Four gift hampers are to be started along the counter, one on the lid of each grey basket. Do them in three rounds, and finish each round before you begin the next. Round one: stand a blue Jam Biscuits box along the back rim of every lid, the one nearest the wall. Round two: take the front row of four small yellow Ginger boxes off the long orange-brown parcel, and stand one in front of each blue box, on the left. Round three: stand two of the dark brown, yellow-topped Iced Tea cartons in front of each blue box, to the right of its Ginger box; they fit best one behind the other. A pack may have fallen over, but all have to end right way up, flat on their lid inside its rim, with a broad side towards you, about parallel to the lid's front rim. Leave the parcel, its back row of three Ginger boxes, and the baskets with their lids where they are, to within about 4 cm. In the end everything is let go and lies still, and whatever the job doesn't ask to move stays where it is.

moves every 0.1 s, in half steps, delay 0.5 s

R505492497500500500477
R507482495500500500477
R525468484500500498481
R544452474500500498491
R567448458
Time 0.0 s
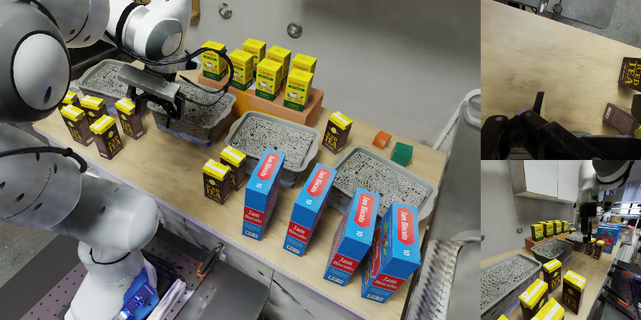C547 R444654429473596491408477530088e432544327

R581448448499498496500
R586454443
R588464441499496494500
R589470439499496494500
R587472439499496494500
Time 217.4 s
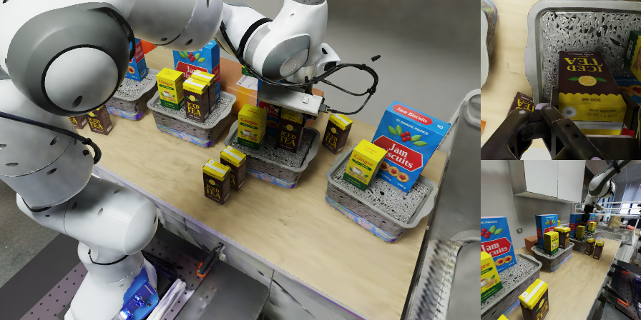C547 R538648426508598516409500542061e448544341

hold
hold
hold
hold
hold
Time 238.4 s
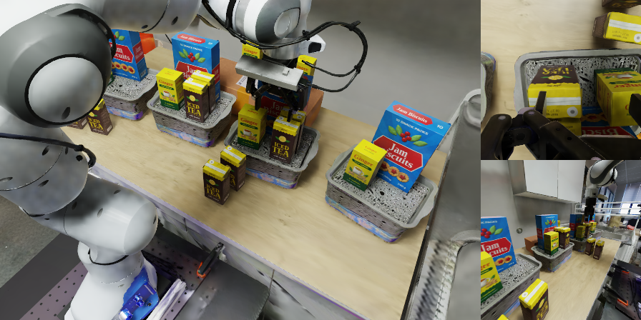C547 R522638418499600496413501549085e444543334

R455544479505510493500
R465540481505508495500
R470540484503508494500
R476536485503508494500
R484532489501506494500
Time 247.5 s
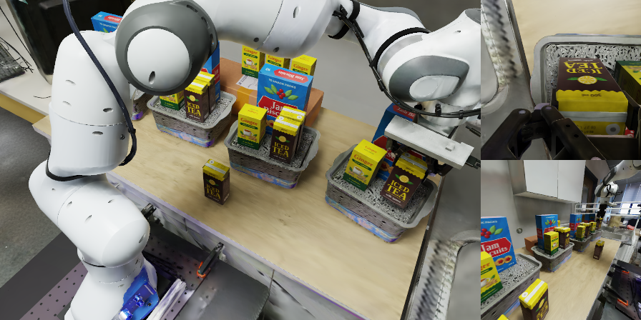C547 R598641377506600502426503567061e475557363

R520506532506498503490
R517502528506498503490
R516500525506498503490
R514496525506498503490
R512496525506498503490
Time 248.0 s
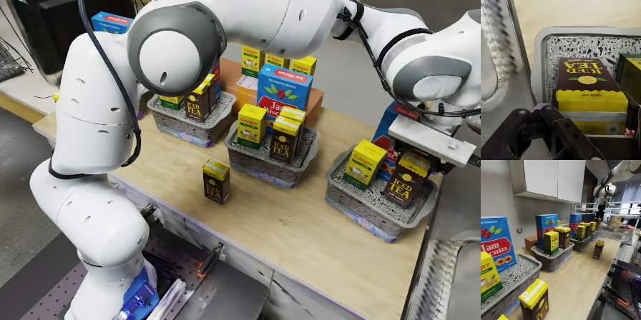C547 R600643379506600502426503567061e478559365

R510496520506498503490
R510498512
R507498505
hold
hold
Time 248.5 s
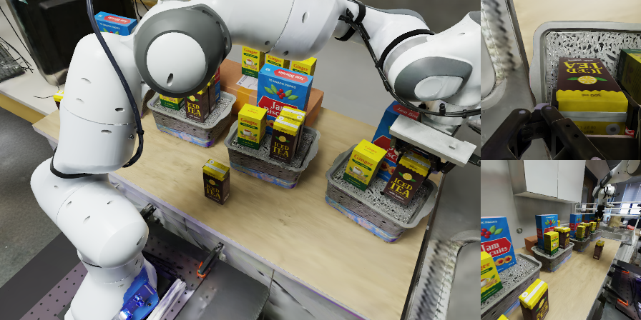C547 R601644381505600503426502567061e479560366

hold
R496500501
R496500499
R496500499
R496500499
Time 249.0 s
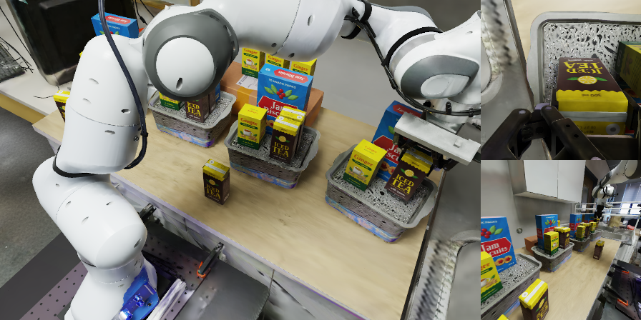C547 R603643383504600505425500566061e481562366

R496500499
R496500499
R496500499
R496500499
R496500499
R496500499
R496500499
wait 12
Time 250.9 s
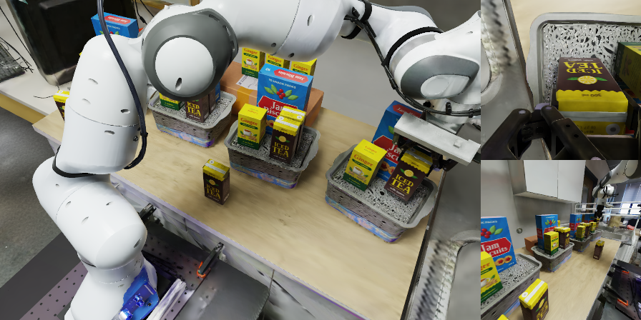C547 R603643383504600505425499566061e481562366

hold
R511504506496500499490
R518508514494502499490
R518508514494502499490
R519516510494502499490
R519522506494502499490
R520526502494504499490
R520522502494504499490
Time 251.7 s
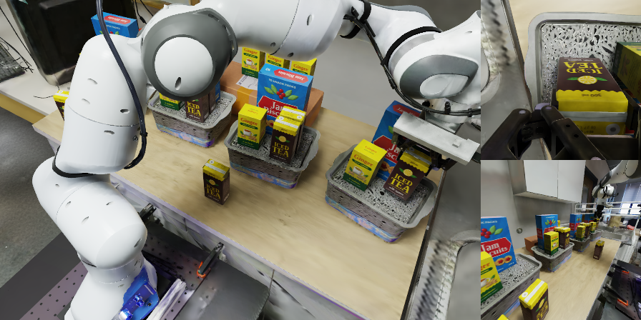C547 R602643384504600506425499566061e481562366

R518522501
R518522503
R516524503
R516524503
R514520501
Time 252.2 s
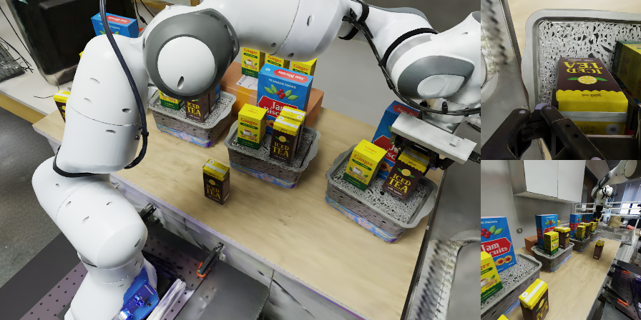C547 R602645385504600505424500565061e481562367

R512516500
R512512500
R512510500
R512510500
R512510500
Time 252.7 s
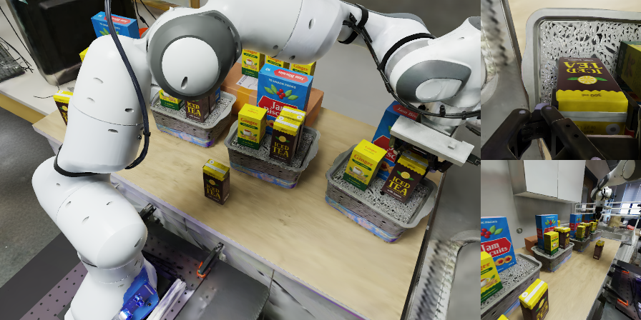C547 R603648385504600503424501565061e482563368

R512508502
R510506500
R508502500
R509500498
R506500499
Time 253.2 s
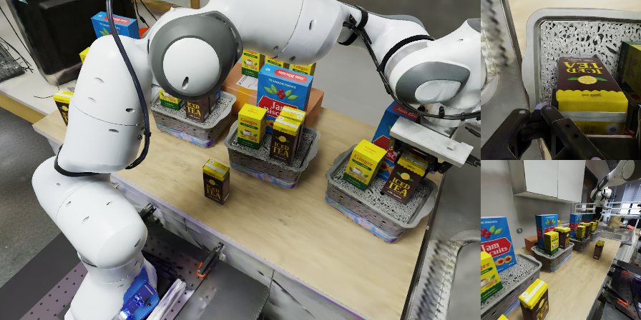C547 R603649385504600503425501566061e482564368

R504500499
hold
hold
hold
hold
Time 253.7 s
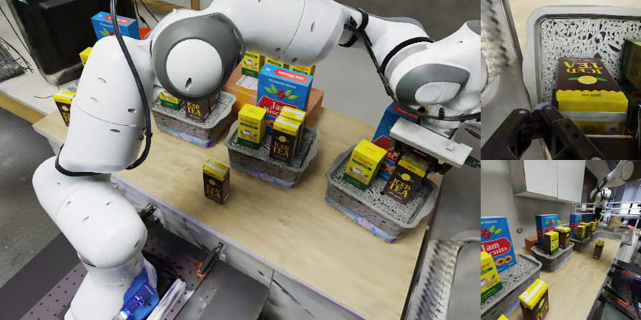C547 R604649385505600503426501567061e483564369

hold
hold
hold
hold
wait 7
R498500500500500500524
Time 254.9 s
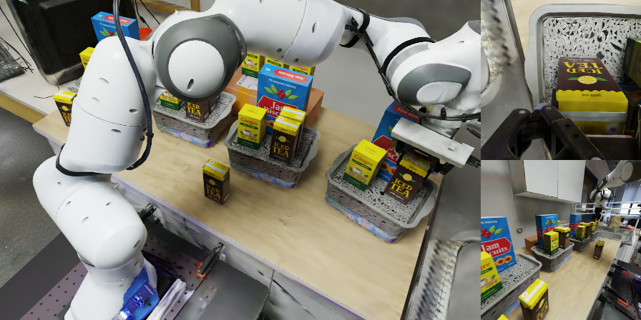C547 R605649385505600503426502567061e484565369

R498500500500500500524
R498500500500500500524
R498500500500500500517
R498502500500500500507
hold
hold
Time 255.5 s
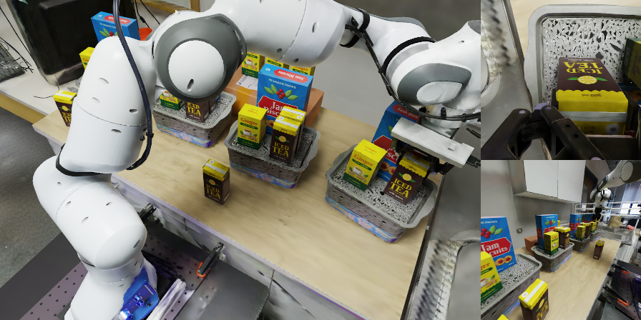C547 R605649385504600503426502567065e484565369

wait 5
R498490500
R498478500
R492454499
R486430499
R461422501498498500500
R438424503496496499500
R413444508496496501500
R394468510495496503500
